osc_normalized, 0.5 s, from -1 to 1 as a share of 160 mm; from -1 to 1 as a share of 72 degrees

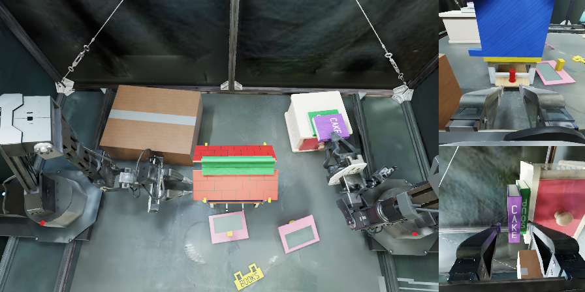R 177 -275 136, 99 15 0, 0 -1 -100, 40. L 58 115 44, 3 -96 -29, -100 -4 2, 22. Camera -154 8 792, 42 3 -91, 3 -100 -1

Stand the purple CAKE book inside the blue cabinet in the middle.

[0.004, 0.002, -0.003, -0.004, 0.001, -0.001, -0.18, 0.000, 0.000, 0.000, 0.000, 0.000, 0.000, 0.23]
